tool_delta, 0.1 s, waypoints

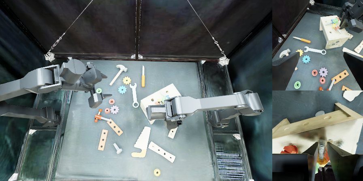R 143 743 197, -9 94 32, -97 -1 -23, 17. L -119 603 259, 72 66 20, 29 -2 -96, 86. Camera 889, 1 93 37, 100 -1 0

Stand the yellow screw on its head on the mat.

R500500501500500500500
